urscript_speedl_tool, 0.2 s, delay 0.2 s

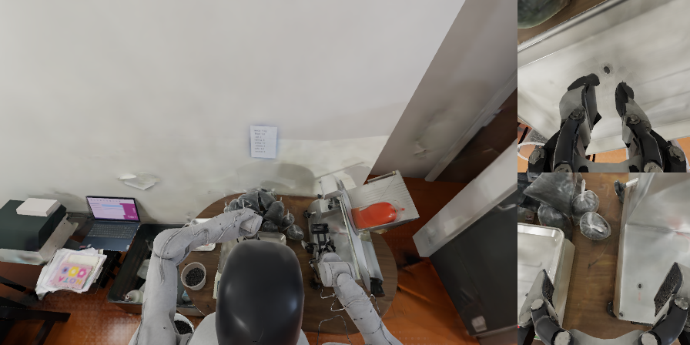R 281 936 476, -4 58 81, 100 -2 6, 120. L -11 1061 528, 6 99 11, 91 0 -42, 18. Camera 1214, 2 72 69, 100 -2 0

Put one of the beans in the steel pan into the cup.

speedl(in_tool([0.000, 0.000, 0.000, 0.00, 0.00, 0.00]), a=5) # right
rq_move(0) # right
speedl(in_tool([0.000, 0.000, 0.042, 0.00, 0.00, 0.00]), a=5) # left
rq_move(215) # left
